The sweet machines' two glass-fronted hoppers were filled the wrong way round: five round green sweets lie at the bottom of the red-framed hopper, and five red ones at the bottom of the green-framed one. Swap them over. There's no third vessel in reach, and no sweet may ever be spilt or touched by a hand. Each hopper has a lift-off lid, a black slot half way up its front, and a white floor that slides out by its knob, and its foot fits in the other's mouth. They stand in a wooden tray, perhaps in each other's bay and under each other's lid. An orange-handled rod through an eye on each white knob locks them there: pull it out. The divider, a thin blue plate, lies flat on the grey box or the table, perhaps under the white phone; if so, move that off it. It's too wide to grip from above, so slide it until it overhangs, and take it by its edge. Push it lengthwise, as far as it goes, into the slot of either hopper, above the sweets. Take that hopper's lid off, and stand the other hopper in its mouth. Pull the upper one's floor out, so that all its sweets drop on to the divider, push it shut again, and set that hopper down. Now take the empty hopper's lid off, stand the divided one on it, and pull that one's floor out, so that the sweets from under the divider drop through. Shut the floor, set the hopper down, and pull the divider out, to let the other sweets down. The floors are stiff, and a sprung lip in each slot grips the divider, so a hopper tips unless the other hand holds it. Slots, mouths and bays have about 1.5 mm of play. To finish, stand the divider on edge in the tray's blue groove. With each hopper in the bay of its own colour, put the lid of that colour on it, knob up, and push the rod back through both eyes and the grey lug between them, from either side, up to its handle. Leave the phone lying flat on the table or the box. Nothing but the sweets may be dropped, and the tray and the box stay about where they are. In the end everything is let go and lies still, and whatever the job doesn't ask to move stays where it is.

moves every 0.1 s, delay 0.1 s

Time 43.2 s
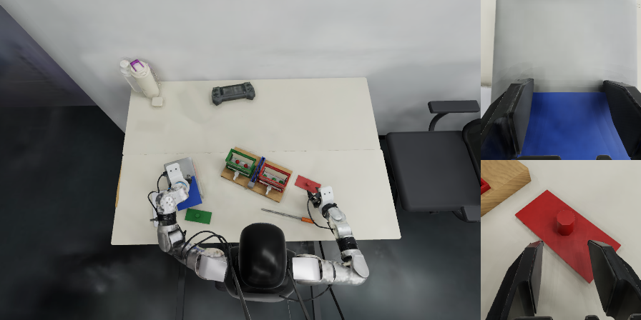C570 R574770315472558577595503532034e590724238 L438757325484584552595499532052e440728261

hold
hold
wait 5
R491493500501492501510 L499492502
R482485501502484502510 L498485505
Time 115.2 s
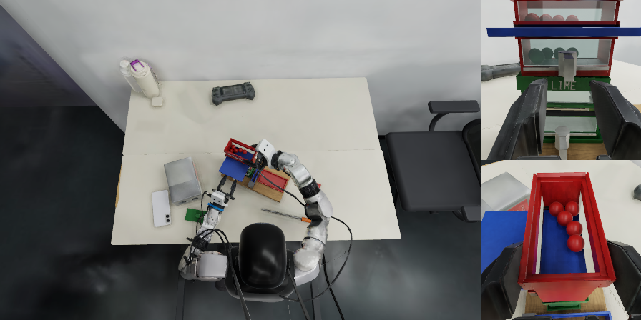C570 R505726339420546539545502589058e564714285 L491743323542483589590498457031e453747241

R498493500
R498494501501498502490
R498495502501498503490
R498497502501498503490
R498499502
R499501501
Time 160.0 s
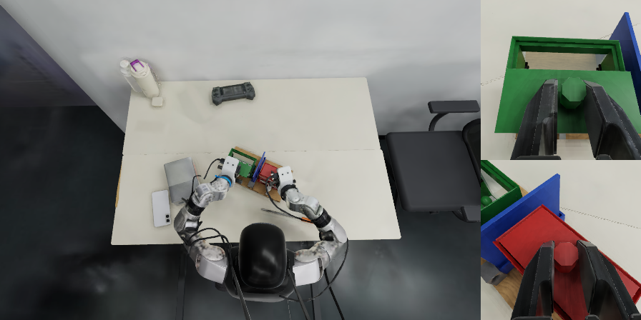C570 R532746328473555579595500533016e579730265 L497743335535560572591498458016e451729275

R501504499 L503492512502499500490
R501504499 L503492513
R501504499 L504491513
R501504499 L503491510
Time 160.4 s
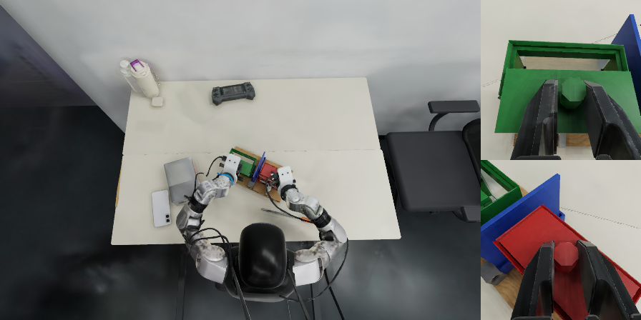C570 R532746328473555579595500533016e579730265 L498744338534561571591498459016e453729277

R501504499 L502491507
R501504499 L501491505
R501504499 L501491504
R501504499 L501491504
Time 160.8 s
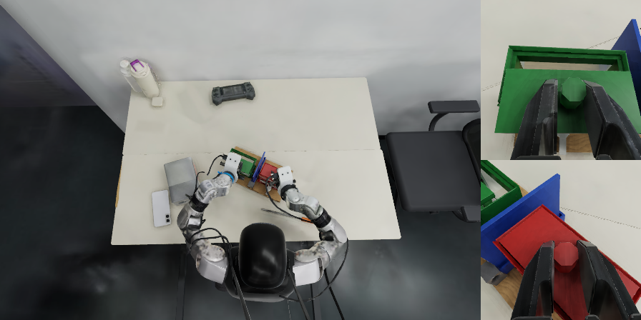C570 R532746328473555579595500533016e579730265 L499744339534561572591498459016e454728278

R501504499 L501491504
R501504499 L501491504
R501504499 L501491504
R501504499 L501491504
R501504499 L501491504
R501504499 L500493503
R501504498 L500496502
R501504499 L500496502
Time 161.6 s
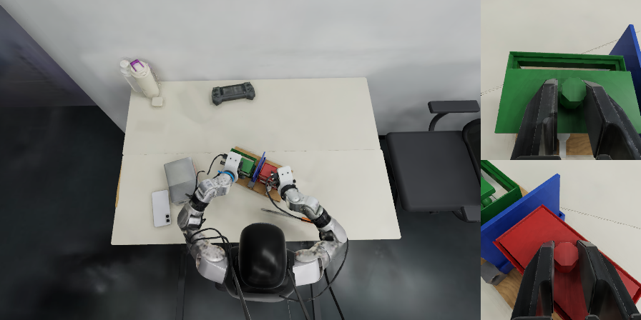C570 R532746328473555579595500533016e579730265 L499743340534560572591498459016e454728278

R501504499 L500496502
R501504499 L500496501
R501504499 L500496501
R501504499 L500496501
R501504499 L500496501
R501504498 L500496501
R501504499 L500496501
R501504499 L500496501
R501504499 L500497501
R501504499 L500497501
R501504499 L501497501
R501504498 L500497501
R501504498 L500498501
R501504499
R501504499
R501504499499501499520 L503499507500500501490
R501504498499501499520 L506501513
R500504498499500499515 L505504513500501501490
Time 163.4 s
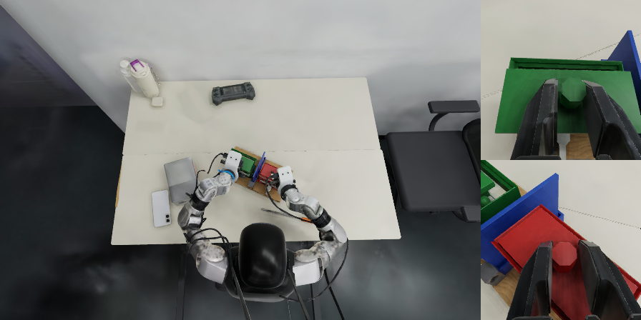C570 R533746329474555579595500531025e579730265 L500741341534559573591498459016e454727279

R498503498 L502505510
R502497487 L500504506
R506490477 L500504504
R510485470498495499500 L501505502
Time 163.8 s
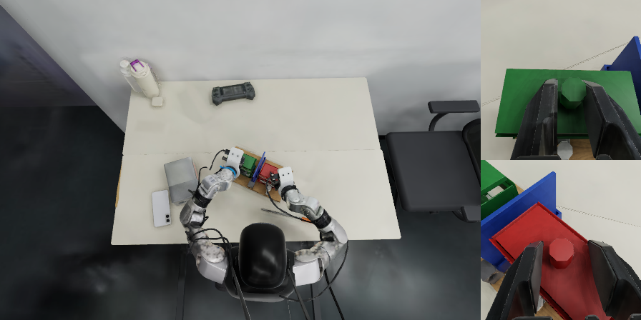C570 R534746326475556579595499531034e580729263 L501743344534560572591499458016e456726281

R513481471498493499500 L501507501
R516484475498488499500 L500508499
R516490477497483498500 L500509499
R518495480497481497500 L500506499
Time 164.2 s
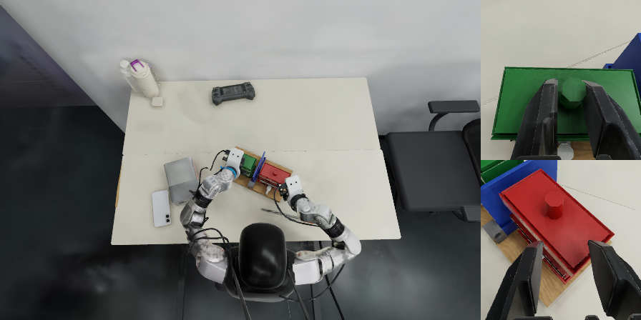C570 R540744315469562572591498541034e587723256 L501745344534560572591499458016e456727280

R519495482497481496500 L501503500
R521498484498481495500 L500503499
R522500485498481495500 L500503499
R524503487499481494500 L500502499
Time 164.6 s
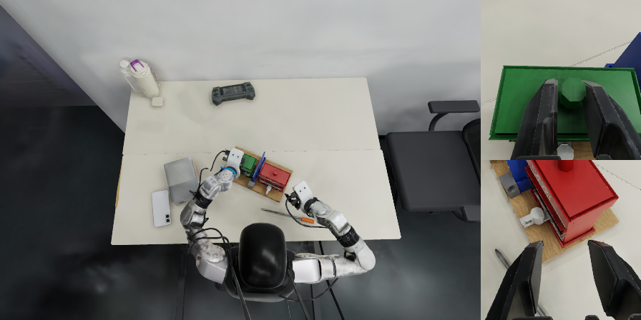C570 R547746306456569557579499562034e592714246 L501745344534559573591499458016e456728280

R524504488500481494500 L500503499
R525508487500481494500 L500503499
R526511485499481494500 L500502499
R527513485500481494500 L500502499
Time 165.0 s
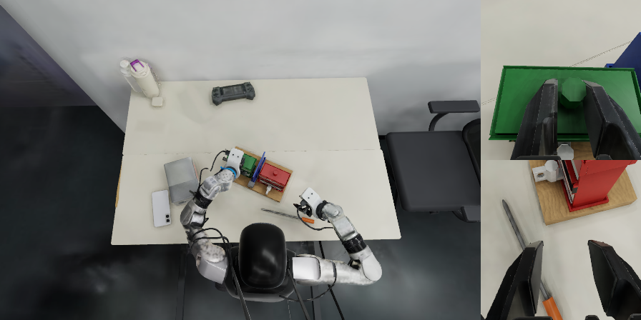C570 R555751298448575541562500578034e593710239 L501745344534559573591499458016e456728280

R527516484500482493500 L500503499
R520512489501486495500 L500503499
R519514488500488496500 L500503499
R519516486499488496500 L500503499
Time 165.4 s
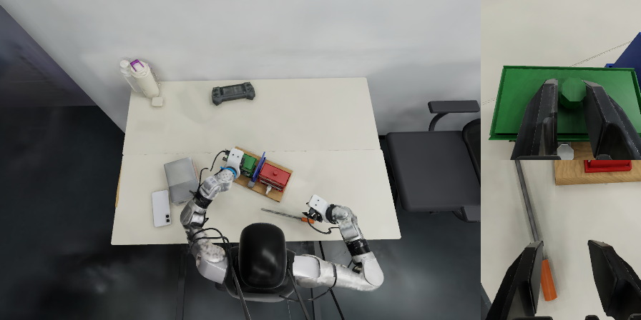C570 R563757292446579528546500589034e593709235 L501745344534559573591499458016e456728280

R519517484499489496500 L500503499
R515513488499491496500 L500502499
R512510490500493497500 L500502499
R510509492500494498500 L500502499
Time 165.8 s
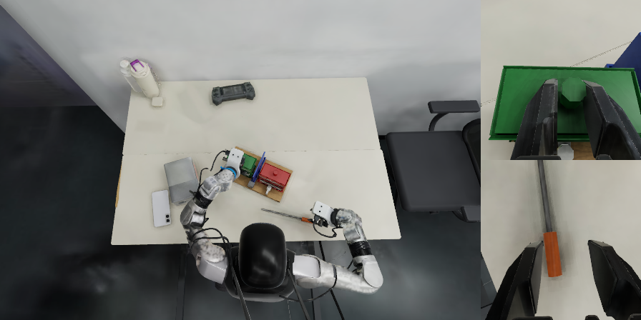C570 R568763286447582520536501593034e593710233 L501745345534559573591499458016e456728280

R509507494500495499500 L500502499
R508506495500496499500 L500502499
R507505496500497499500 L500502499
R506504496500497499500 L500502499
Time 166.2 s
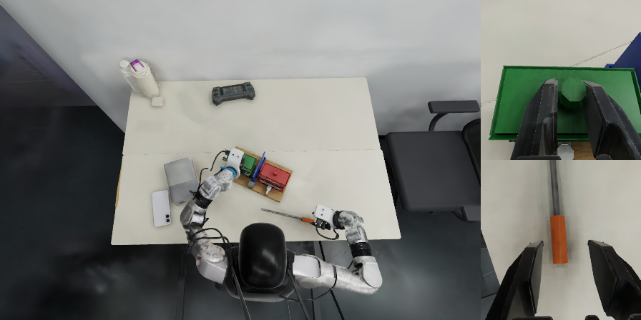C570 R571766283447583516531501595034e593711233 L501745345534559573591499458016e456728280

R506504496500497499500 L500502499
R505504496500497499500 L500502499
R504503497 L500502499
R503501499 L500502499
